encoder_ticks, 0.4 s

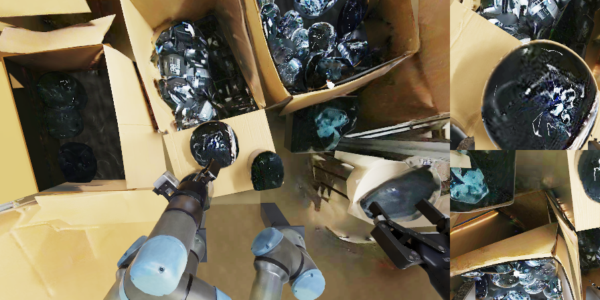R joints 46 -127 110 -96 -70 -40, 378 -273 768, 50 0 -87, 0 100 0, 88. L joints 55 -112 131 -127 -88 103, 402 112 553, 28 -14 -95, 63 -71 30, 88. Camera 530 49 1089, -13 -1 -99, -3 -100 1
2568,600,3302,952,1251,1598,88,2670,779,3534,599,1052,3221,88

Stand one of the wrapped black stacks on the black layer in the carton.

2568,600,3302,952,1251,1598,88,2637,808,3565,555,1042,3432,88
